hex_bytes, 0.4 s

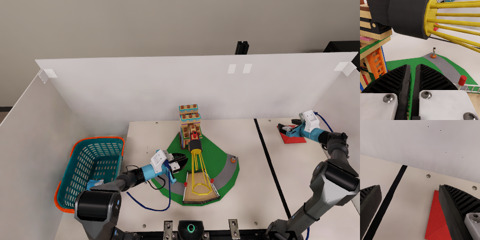R 538 762 579, -26 56 79, 95 -2 32, 73. L 7 757 384, 87 20 44, 46 -4 -89, 4. Camera 905, -1 78 63, 100 1 0

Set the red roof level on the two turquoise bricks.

75AA1F84C7E285781C34A800800800800800800F48
